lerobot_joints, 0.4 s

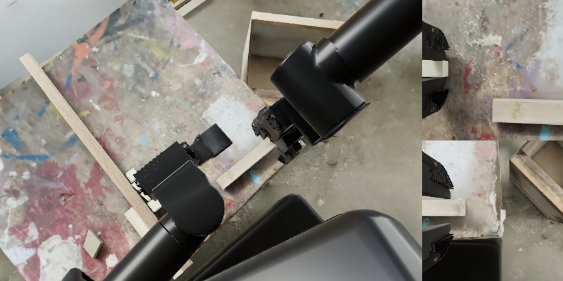R joints -89 -55 124 -134 125 -65 -2, 242 -230 50, 0 0 -100, -100 1 0, 37. L joints -37 10 -84 -96 -57 83 -89, 306 -11 17, 2 0 -100, -100 2 -2, 23. Camera 171 3 877, 19 -16 -97, -64 -77 0
{"right_j1.pos": -88.7, "right_j2.pos": -54.7, "right_j3.pos": 123.8, "right_j4.pos": -134.4, "right_j5.pos": 125.3, "right_j6.pos": -64.9, "right_j7.pos": -2.4, "right_grip.pos": 45, "left_j1.pos": -37.3, "left_j2.pos": 10.3, "left_j3.pos": -84.3, "left_j4.pos": -96.3, "left_j5.pos": -56.7, "left_j6.pos": 82.8, "left_j7.pos": -88.9, "left_grip.pos": 28}

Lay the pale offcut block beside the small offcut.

{"right_j1.pos": -88.7, "right_j2.pos": -54.7, "right_j3.pos": 123.8, "right_j4.pos": -134.4, "right_j5.pos": 125.3, "right_j6.pos": -64.9, "right_j7.pos": -2.4, "right_grip.pos": 46, "left_j1.pos": -37.1, "left_j2.pos": 10.3, "left_j3.pos": -84.0, "left_j4.pos": -96.1, "left_j5.pos": -56.3, "left_j6.pos": 82.8, "left_j7.pos": -88.9, "left_grip.pos": 46}
